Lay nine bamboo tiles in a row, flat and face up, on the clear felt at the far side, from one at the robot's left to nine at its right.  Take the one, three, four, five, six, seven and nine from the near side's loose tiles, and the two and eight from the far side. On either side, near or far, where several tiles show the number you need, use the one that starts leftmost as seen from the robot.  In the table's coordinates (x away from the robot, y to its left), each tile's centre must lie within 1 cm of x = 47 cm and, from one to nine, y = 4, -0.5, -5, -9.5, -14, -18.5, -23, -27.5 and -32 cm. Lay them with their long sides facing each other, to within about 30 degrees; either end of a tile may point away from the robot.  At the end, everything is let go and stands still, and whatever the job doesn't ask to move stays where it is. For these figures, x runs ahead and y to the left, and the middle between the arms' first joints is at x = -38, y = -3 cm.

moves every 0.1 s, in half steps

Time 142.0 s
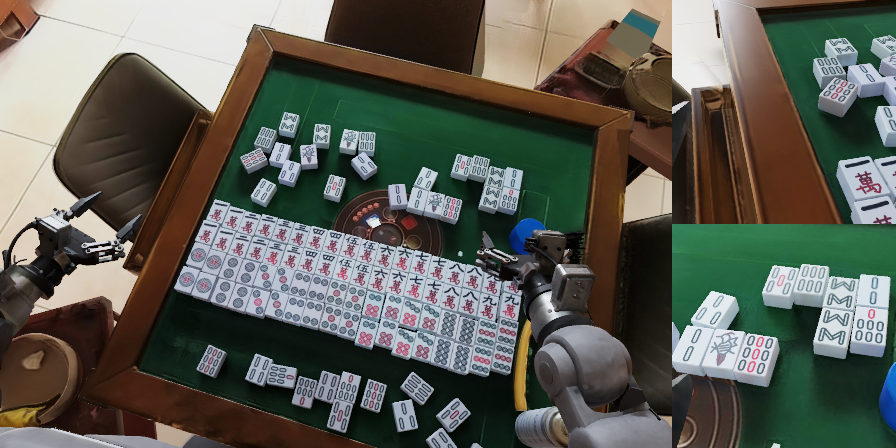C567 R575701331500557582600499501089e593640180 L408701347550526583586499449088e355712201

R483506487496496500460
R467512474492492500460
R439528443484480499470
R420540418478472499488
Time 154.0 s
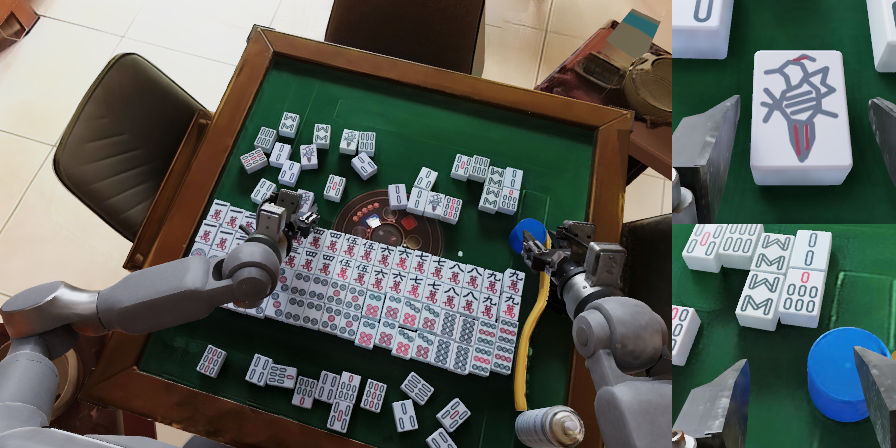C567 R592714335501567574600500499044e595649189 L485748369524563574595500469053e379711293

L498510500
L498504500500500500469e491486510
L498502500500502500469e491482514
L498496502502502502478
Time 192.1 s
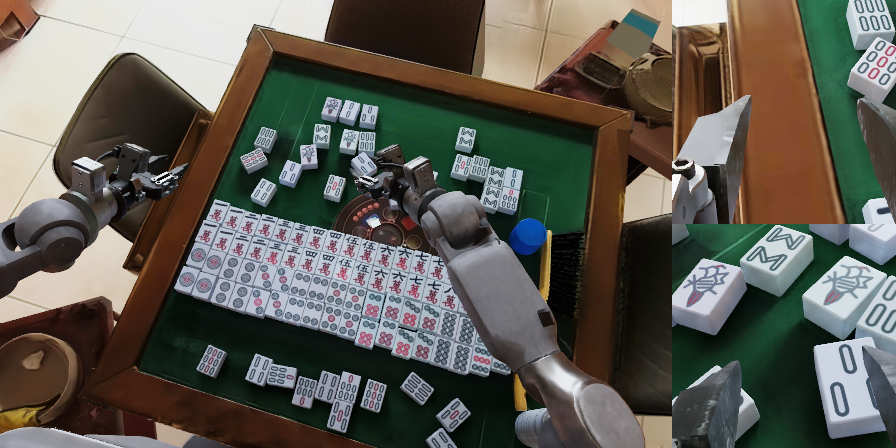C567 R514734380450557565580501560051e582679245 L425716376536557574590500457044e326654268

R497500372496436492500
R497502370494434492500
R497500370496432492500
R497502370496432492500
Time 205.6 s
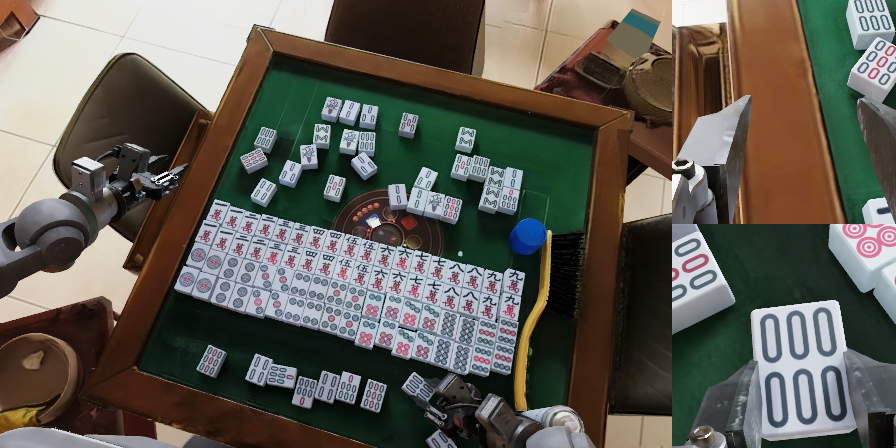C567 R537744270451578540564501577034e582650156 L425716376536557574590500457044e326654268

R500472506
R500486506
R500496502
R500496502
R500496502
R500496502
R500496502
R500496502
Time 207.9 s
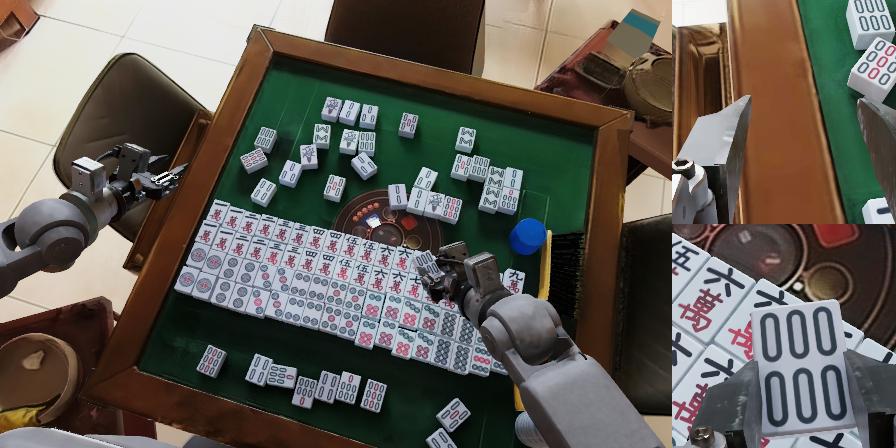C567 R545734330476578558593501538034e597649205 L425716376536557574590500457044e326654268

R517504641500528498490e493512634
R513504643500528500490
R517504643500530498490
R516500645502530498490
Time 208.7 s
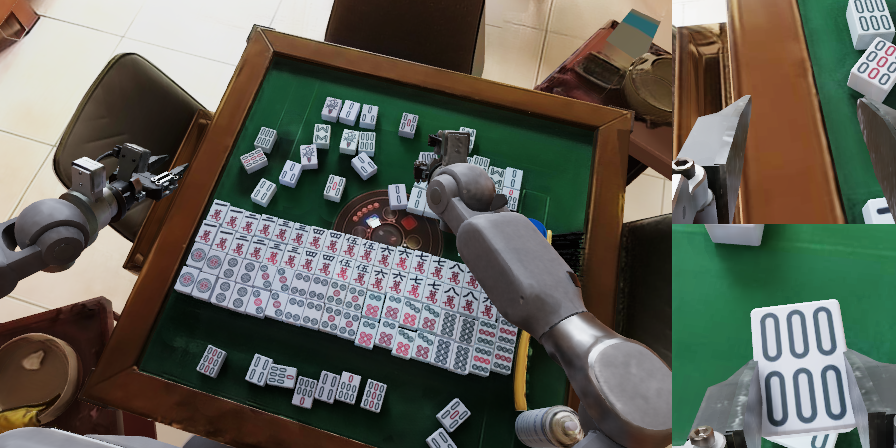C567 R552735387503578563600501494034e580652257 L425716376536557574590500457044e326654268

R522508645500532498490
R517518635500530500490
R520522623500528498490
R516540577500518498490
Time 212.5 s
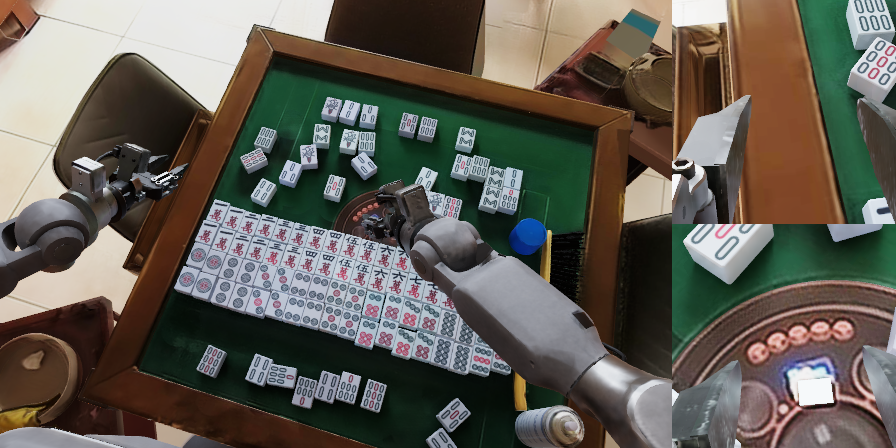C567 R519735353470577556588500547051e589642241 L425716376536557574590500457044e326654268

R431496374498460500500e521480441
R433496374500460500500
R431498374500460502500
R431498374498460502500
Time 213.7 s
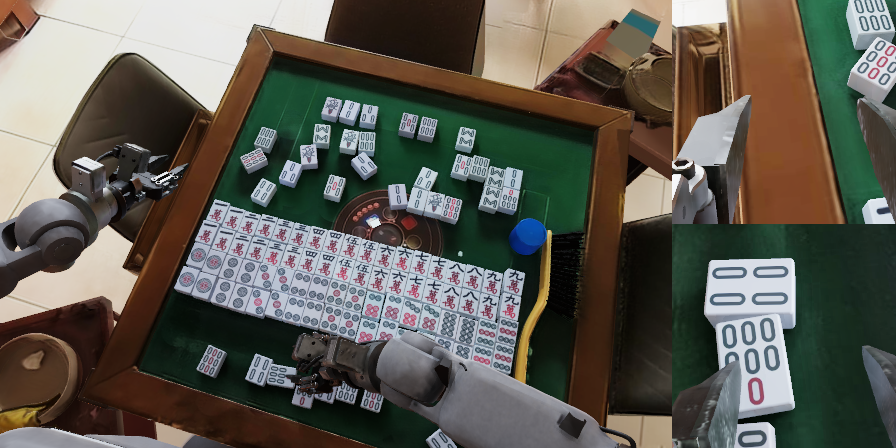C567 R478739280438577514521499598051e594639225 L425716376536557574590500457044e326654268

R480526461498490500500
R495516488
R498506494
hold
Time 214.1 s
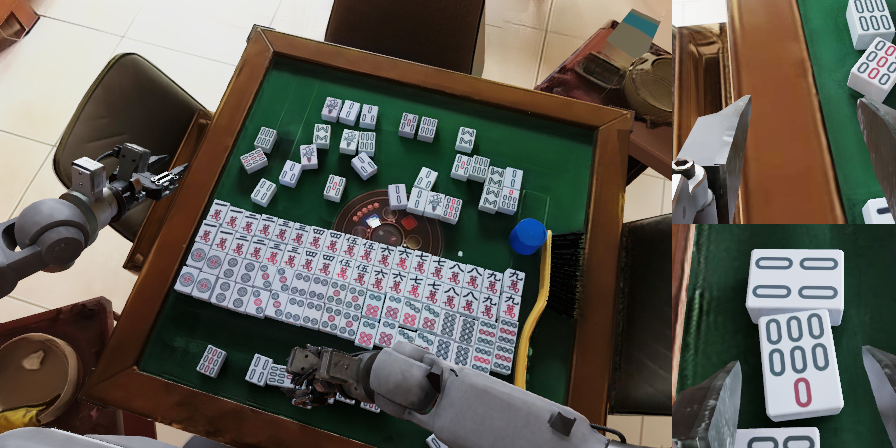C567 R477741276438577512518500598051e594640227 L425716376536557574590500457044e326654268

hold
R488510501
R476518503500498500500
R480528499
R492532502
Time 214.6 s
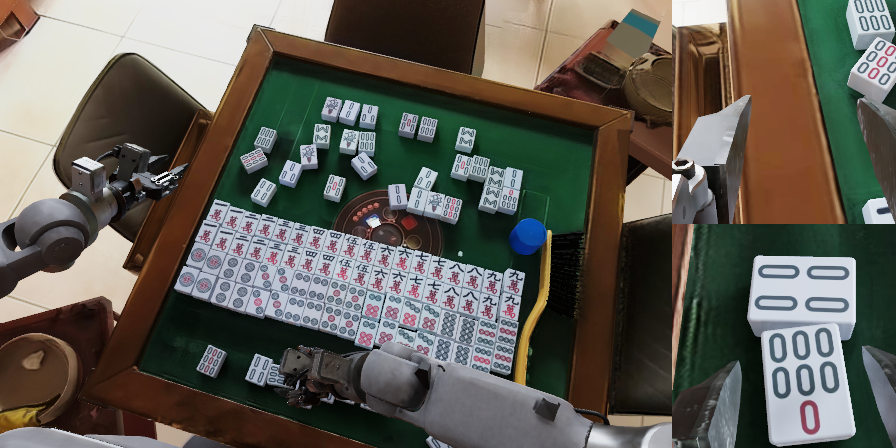C567 R473745277438577511517499599051e592642233 L425716376536557574590500457044e326654268

R498532500
R500528498
R500518498
R502510500
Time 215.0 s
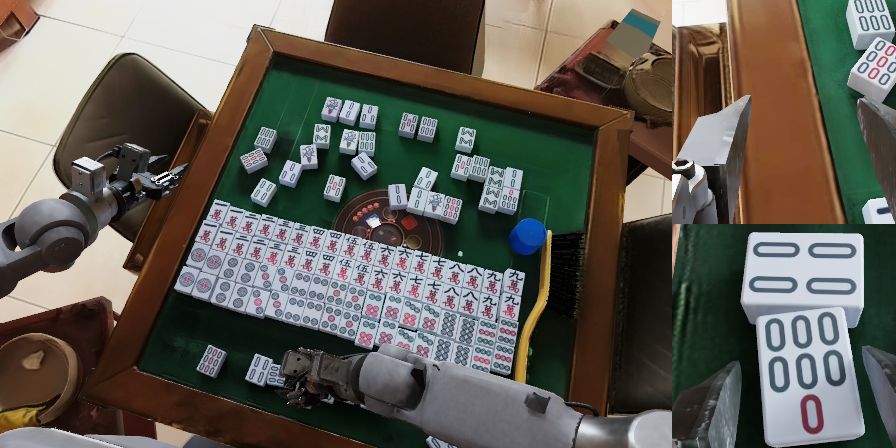C567 R473749276438577511517500599051e592644235 L425716376536557574590500457044e326654268

R502502502500500500470
R502500502500500500470
R500498502500500500479
R500496500500500500489
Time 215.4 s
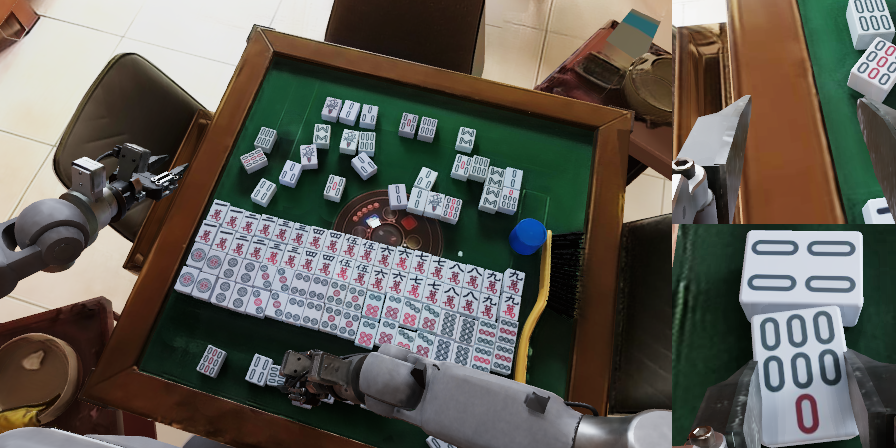C567 R473750276438577511517500599034e592643235 L425716376536557574590500457044e326654268

R500482500500500500489
R500466502500500500489
R500458504
R500458506
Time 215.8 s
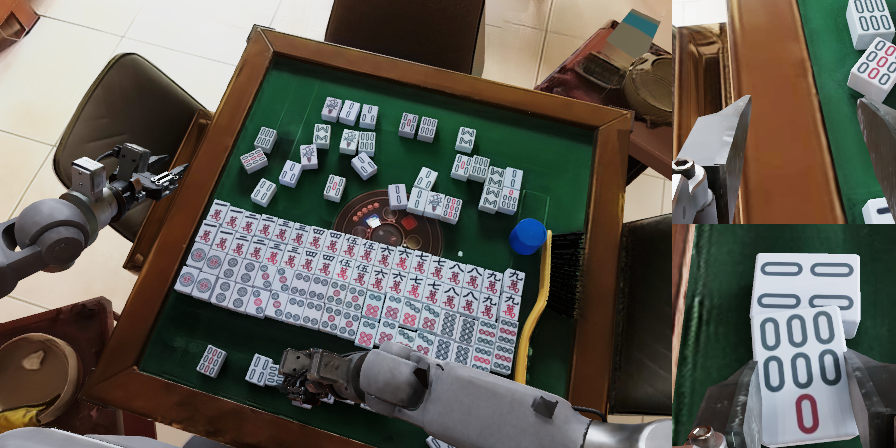C567 R473744276438577511517500599034e592641233 L425716376536557574590500457044e326654268

R500474504
R500488504
hold
hold
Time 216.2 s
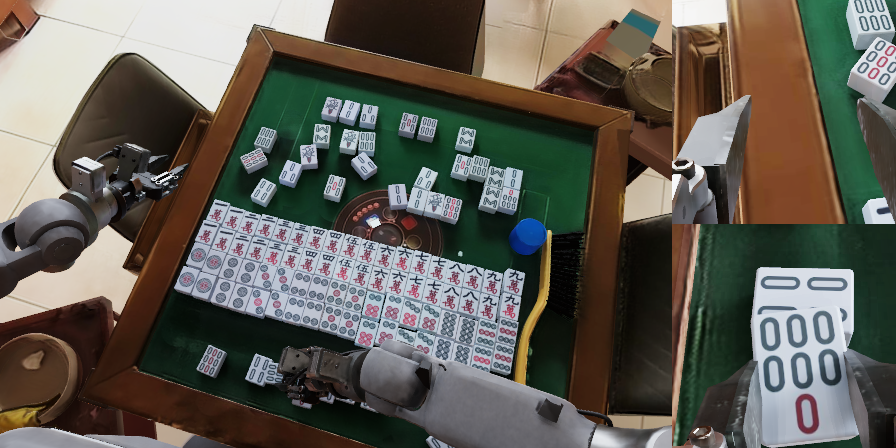C567 R473742277438577511517500599034e593640232 L425716376536557574590500457044e326654268

hold
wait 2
R507488510500502500490
R515476521500506500490
R541470562500520500490
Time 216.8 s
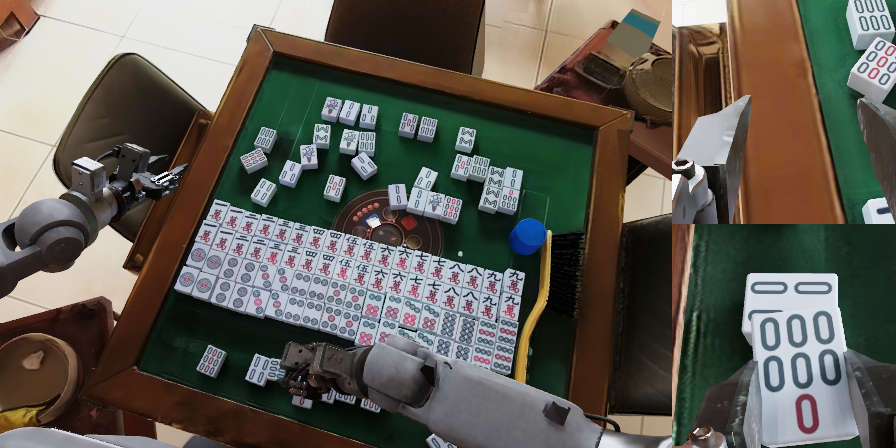C567 R475739279438577512521501598034e593639229 L425716376536557574590500457044e326654268

R563472595500532500490
R580480622504540498490
R581486626504542498490
R584494625502542498490
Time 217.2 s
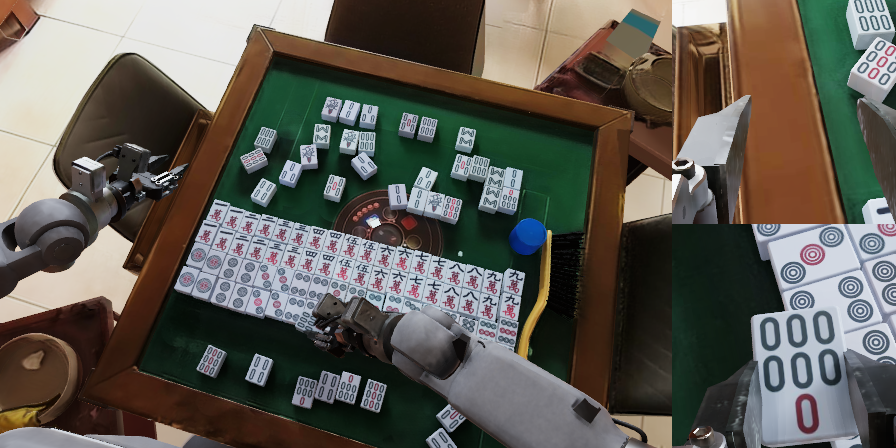C567 R490735302444577529547501588034e594639224 L425716376536557574590500457044e326654268

R586496625502542498490
R586500625502542498490
R584502623500540498490
R584504621500540498490
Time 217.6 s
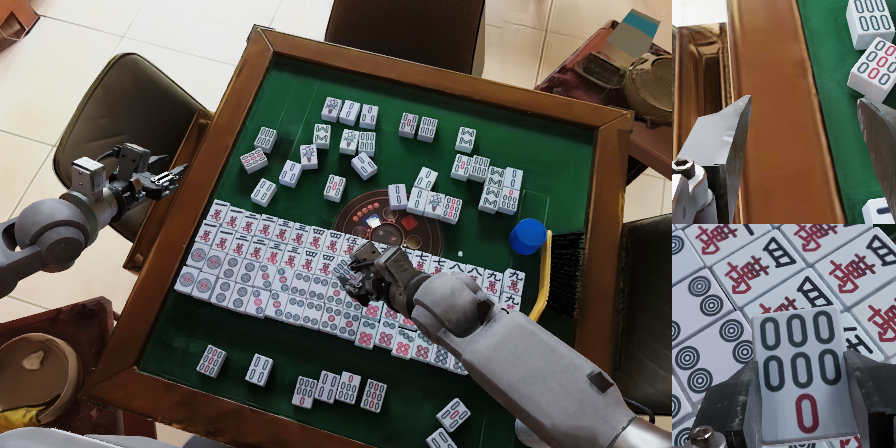C567 R507734327455578545571501570034e594639228 L425716376536557574590500457044e326654268

R584502623502540498490
R582504620500540498490
R582502622500540498490
R584502623502540498490
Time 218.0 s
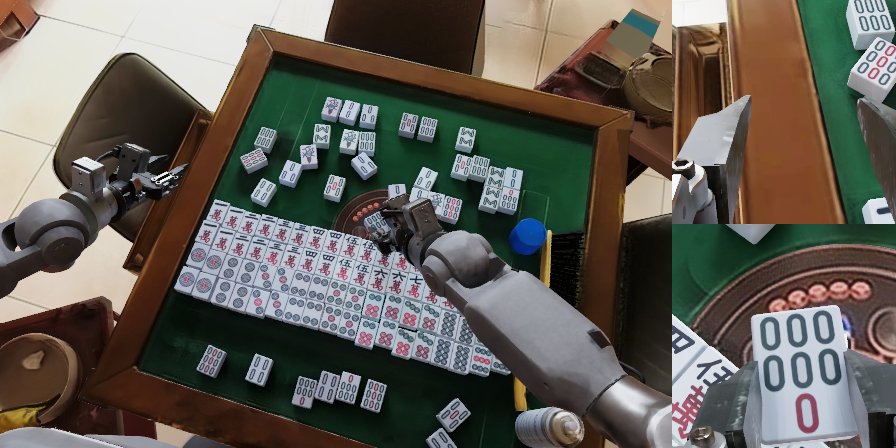C567 R524734351471578556589501546034e590640238 L425716376536557574590500457044e326654268

R584502621502540498490
R582504620500540500490
R582502622500540500490
R584502625502542498490
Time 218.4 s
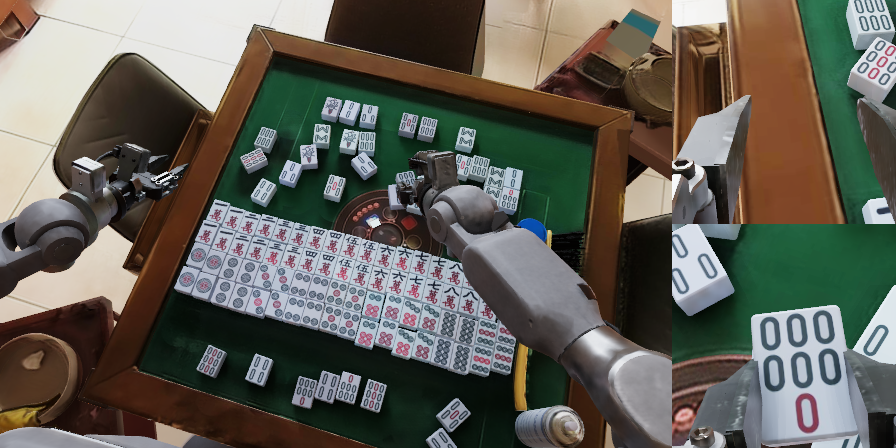C567 R541735375488578562598501518034e584642251 L425716376536557574590500457044e326654268

R584504623502542496490e446510583
R582506622500540498490e435514587
R586508621500540498490
R586514617500540498490
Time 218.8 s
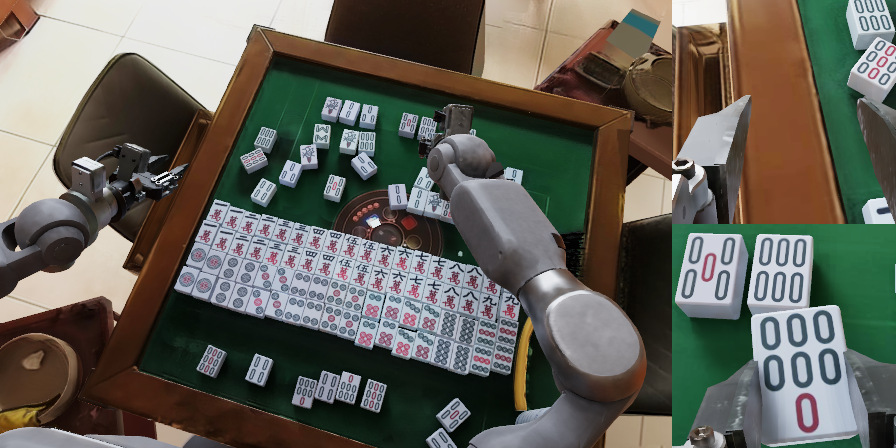C567 R557736399506578562599501489034e571646268 L425716376536557574590500457044e326654268

R578522610500538498490
R552540575500526498490
R532556538500516498490
R515556511500506498490
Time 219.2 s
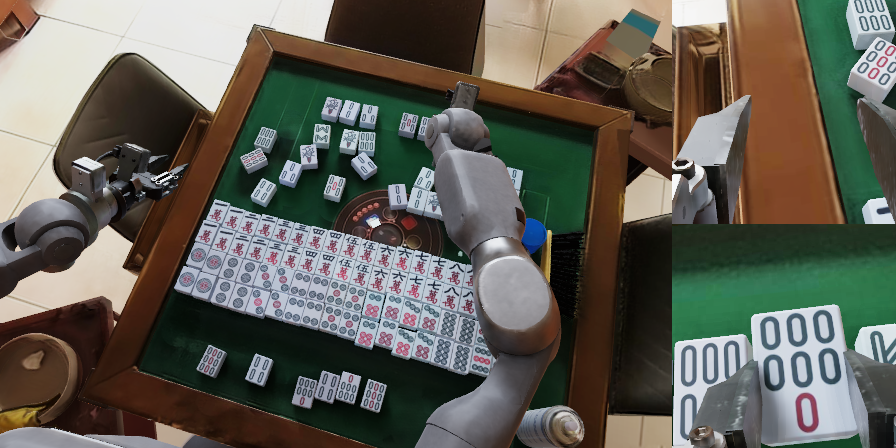C567 R566743412517578561596500473034e557655280 L425716376536557574590500457044e326654268

R506546502
R502530500
R502518500
R502510500
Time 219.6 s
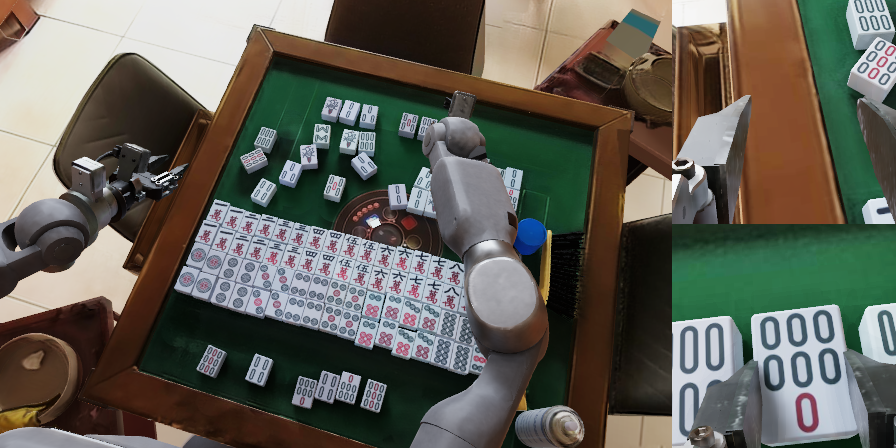C567 R566749412517578561596500473034e555659280 L425716376536557574590500457044e326654268

R502506502
R502504502e492494506
R502504500e492492506
R504500500500500498514
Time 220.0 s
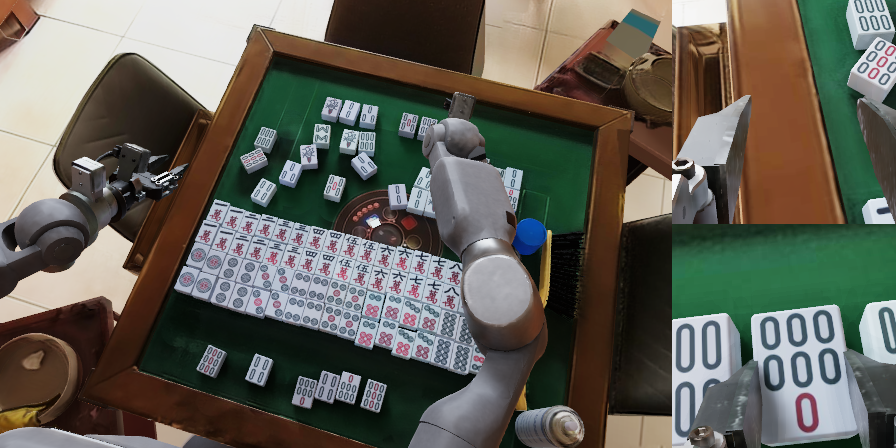C567 R566749412517578561596500473035e554658281 L425716376536557574590500457044e326654268

R502500502500500498508
R500500502500500498505
hold
hold
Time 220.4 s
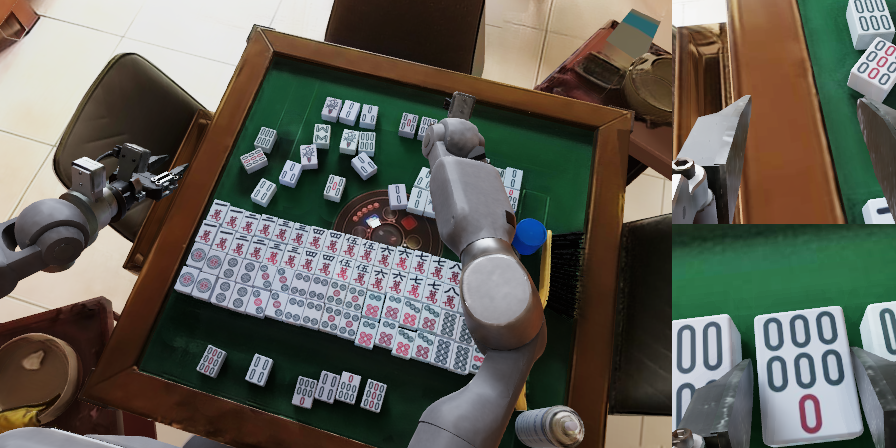C567 R566749413517578561596500473042e554658281 L425716376536557574590500457044e326654268

hold
R502492500
R502484500
R492458494500494500500
R491438483500490500500
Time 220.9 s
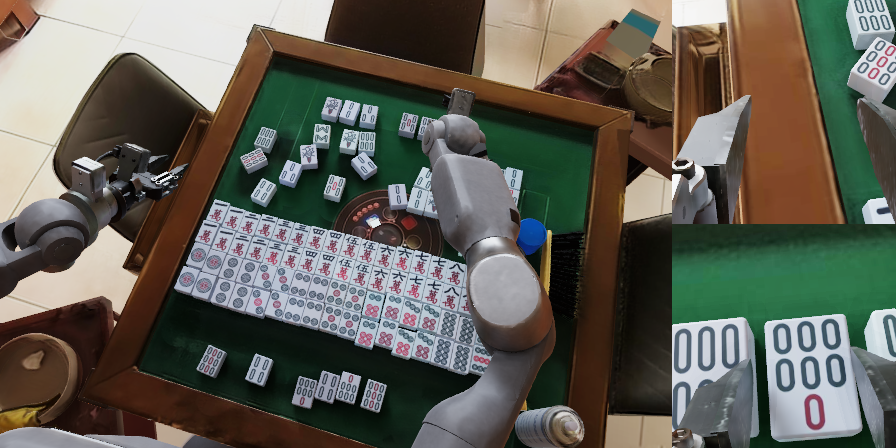C567 R565744412516578561597500475042e558654279 L425716376536557574590500457044e326654268

R461438448500464500511
R433452412500440500511
R420474388498430502508
R414486381498428500500
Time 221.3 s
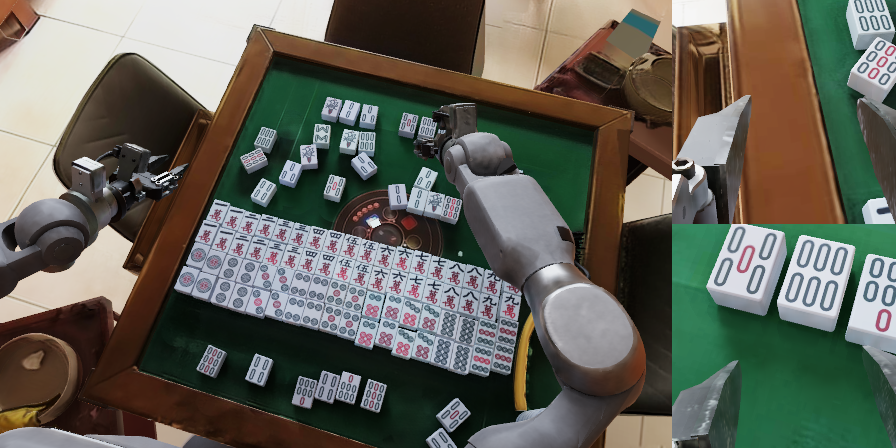C567 R550735395489577562598500519051e573641265 L425716376536557574590500457044e326654268

R412492381498428500500
R414496381498426502500
R418498384500428500500
R420502386500430500500
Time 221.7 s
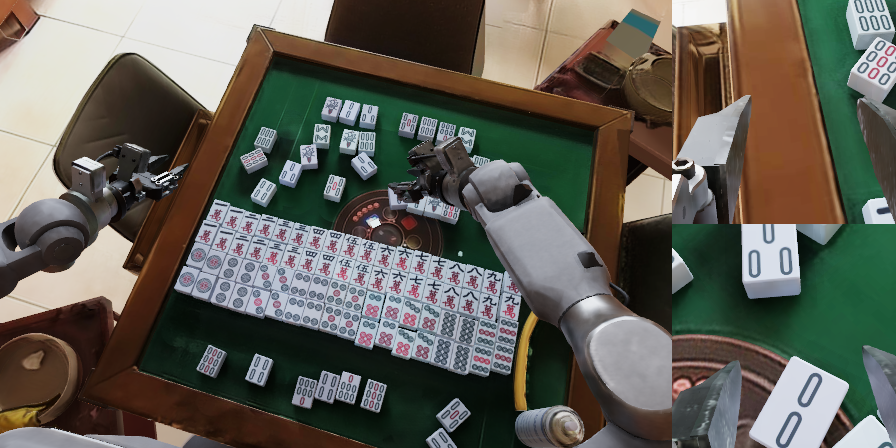C567 R531734371457577547574499568051e580634256 L425716376536557574590500457044e326654268

R414502385498428500500
R418502388498428500500
R418500390500426500500
R414502387500426500500e491506514
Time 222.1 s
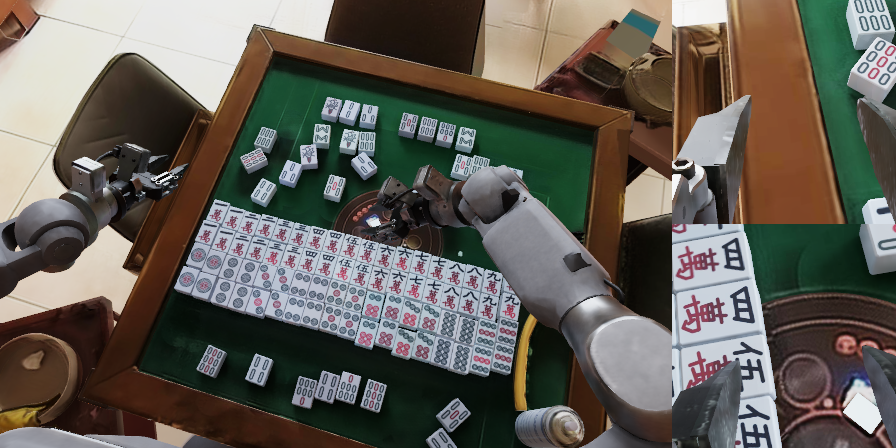C567 R514734347439578518527500596051e579631256 L425716376536557574590500457044e326654268

R412502387498426500500e487510519
R408498389498428502500
R408500391500426500500
R408500387500424500500
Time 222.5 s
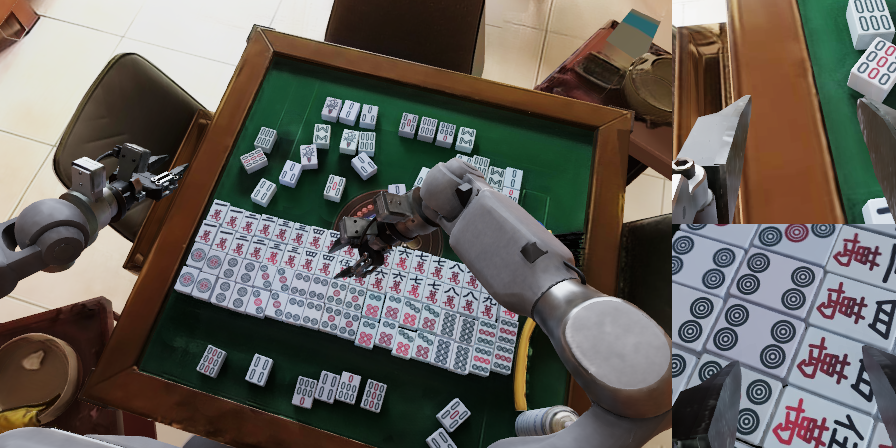C567 R496734323439578483473500596051e573632262 L425716376536557574590500457044e326654268

R408502387500424500500
R408504385498426500500e449510553
R408508383498424502500e439512557
R406510385498424504500
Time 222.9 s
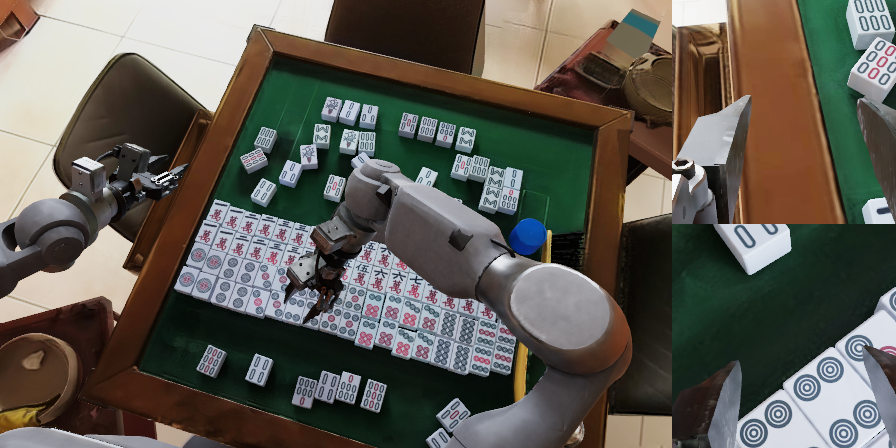C567 R479735300457578454427500568051e562632273 L425716376536557574590500457044e326654268

R414520391500428500500
R419528398500432500500
R448528431498458500500
R474526465498482500500e475532519
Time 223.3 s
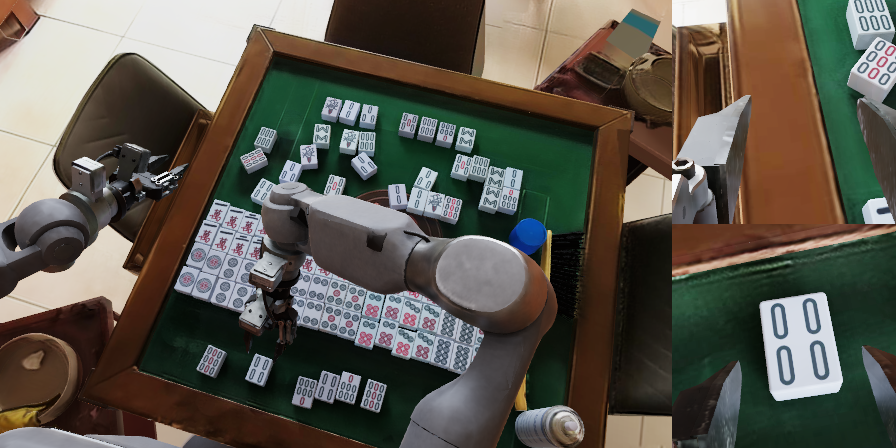C567 R466740283478578441407500536051e547635283 L425716376536557574590500457044e326654268

R494516492e500526506
R494504496
hold
hold
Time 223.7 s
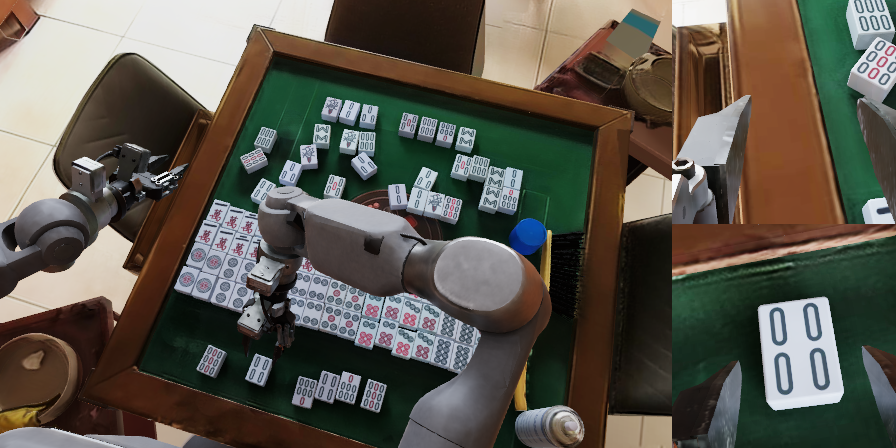C567 R465742282478577441406500535051e547638284 L425716376536557574590500457044e326654268

hold
R497510490500498500500
R491518478
R491526478
R497534484
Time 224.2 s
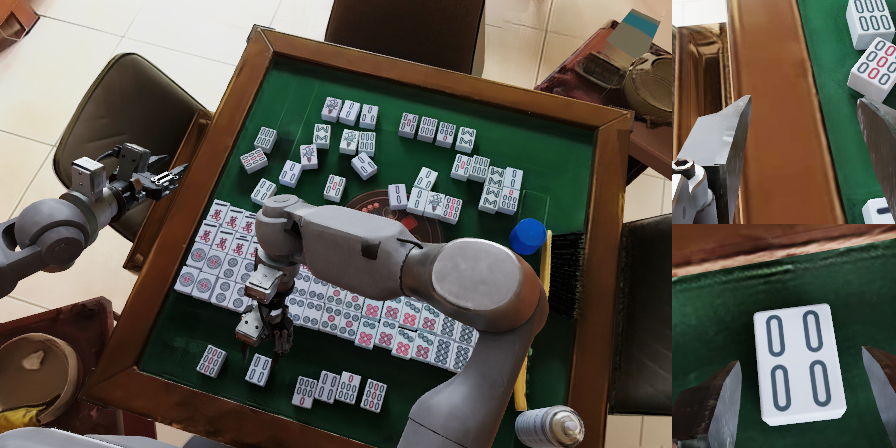C567 R464745280478578441406500534051e547640284 L425716376536557574590500457044e326654268

R498532492e502536504
R498528496e502536502
R496516498
R498508500
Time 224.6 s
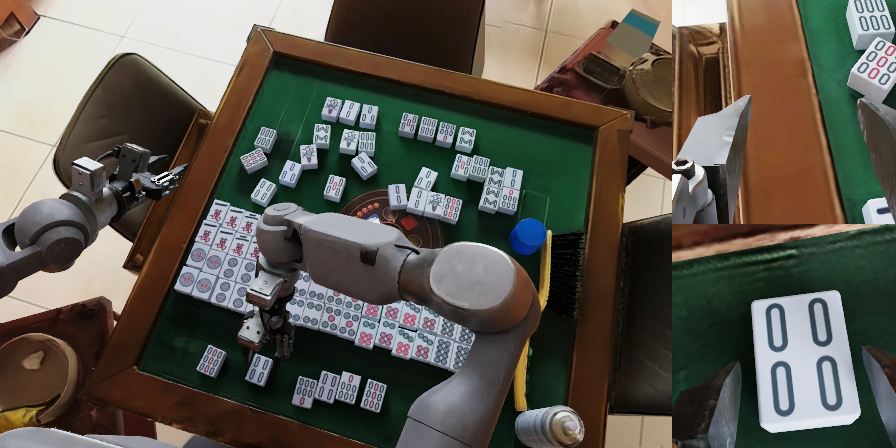C567 R464750279479577440406500534051e547644285 L425716376536557574590500457044e326654268

R498502500500498500471
R498500500500498500471
R498498500500500500479
R500496500500500500489e508508496
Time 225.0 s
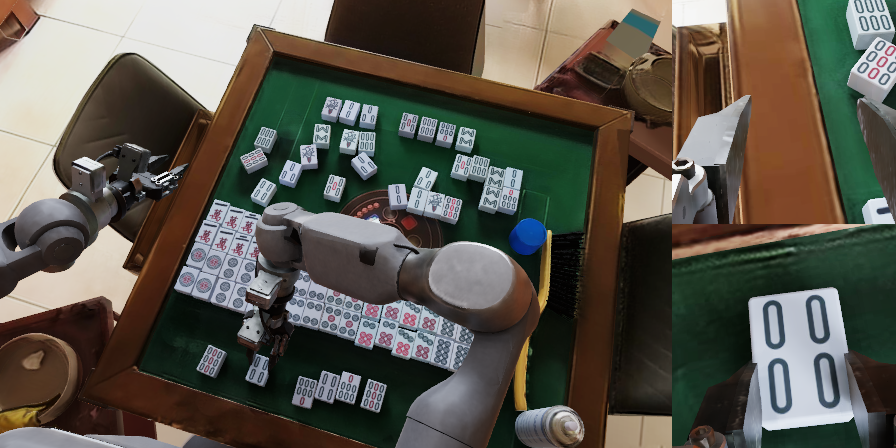C567 R464750279479578440406501533034e547644285 L425716376536557574590500457044e326654268

R500480498500500500489e510500495
R498466498500500502489
R498460500
R498460502
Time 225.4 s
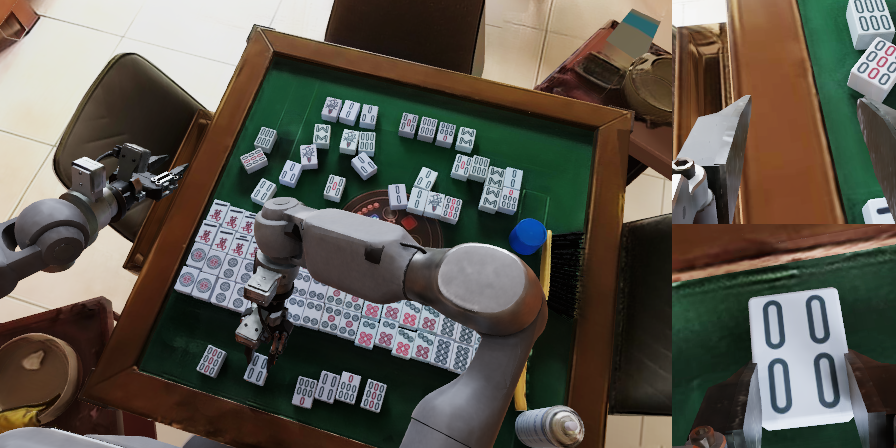C567 R464744279479577440406500533034e549643284 L425716376536557574590500457044e326654268

R498476500
R500492500
hold
hold
R505486510500506500490
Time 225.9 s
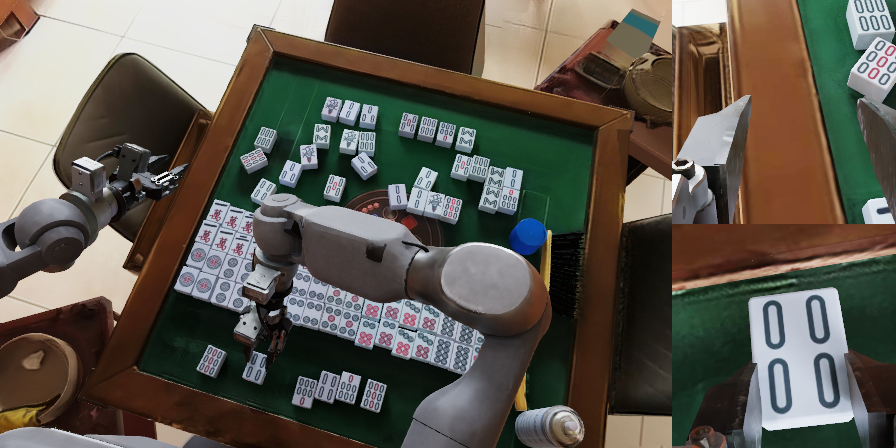C567 R464742279479577440406500534034e550641283 L425716376536557574590500457044e326654268

R509472520500514500490
R529468566500540500490
R547470601500562500490
R562480625502574500490e571480446
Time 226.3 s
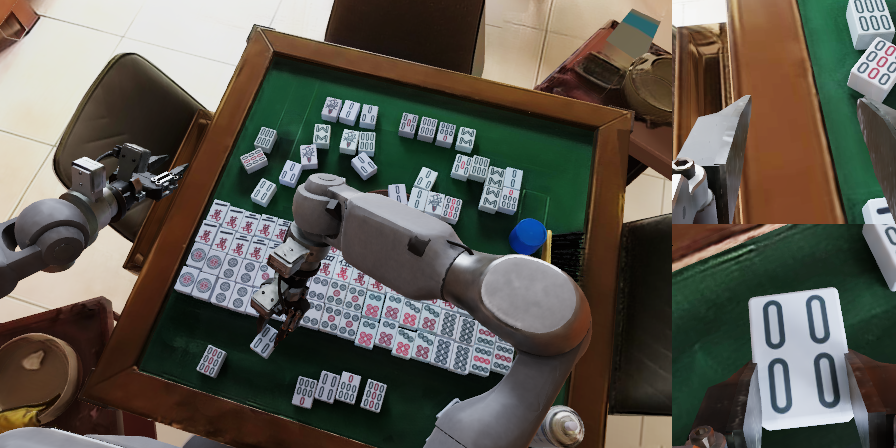C567 R470736293460577450422500562034e560638276 L425716376536557574590500457044e326654268

R563488628502576500490e563486447
R567496628500576498490
R565498626500576498490
R564500624500576498490
